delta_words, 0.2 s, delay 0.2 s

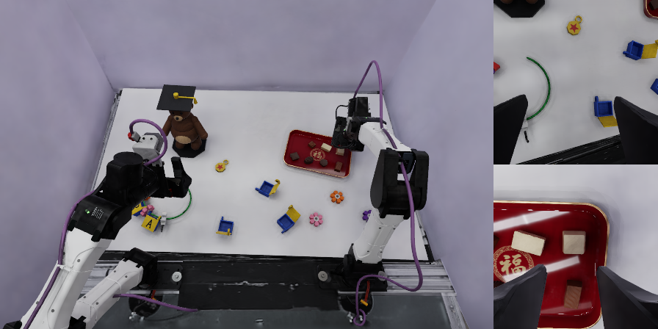R 349 883 610, 14 85 51, 97 0 -25, 47. L -194 698 379, 32 54 78, 94 -24 -22, 87. Camera 949, 0 86 52, 100 0 0

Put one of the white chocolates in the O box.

R right 4 down 17 away 10 tipnear 8 tipleft 2 close 1
